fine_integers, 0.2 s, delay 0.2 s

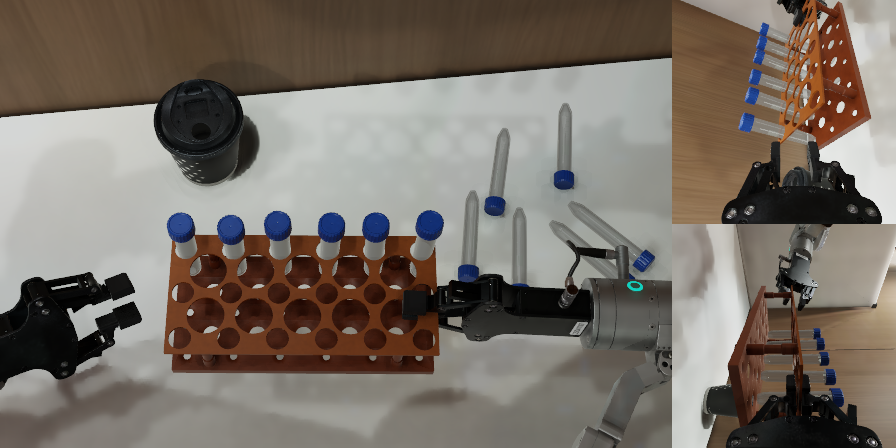R 484 -57 201, 14 99 1, -1 -1 100, 4. L 505 181 211, 35 -93 -14, -40 -2 -92, 25. Camera 208 35 970, 42 -4 -91, -10 -100 0
48357,-5692,20104,1506,21354,21531,395,50452,18079,21114,8656,-21905,20541,2492

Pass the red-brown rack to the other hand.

49118,-4330,19861,1380,21428,21584,0,50464,19340,20405,7296,-22678,21826,2554
